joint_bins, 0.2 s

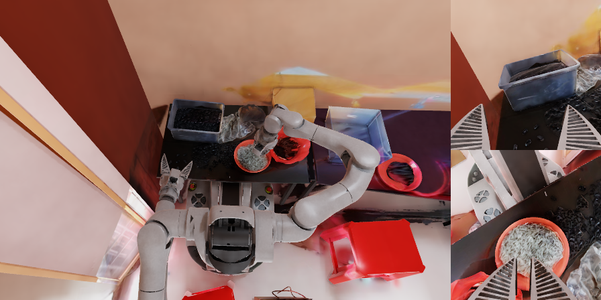R joints 9 -60 -98 -123 -1 -4 78, 440 -130 164, 5 10 -99, 52 85 11, 20. L joints 156 0 -7 -167 14 26 -11, 362 256 202, 93 0 -38, -11 -95 -28, 119. Camera -185 7 1383, 46 2 -89, 5 -100 0

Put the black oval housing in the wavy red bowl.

134 137 121 137 130 136 128 43 128 128 128 128 128 128 128 252
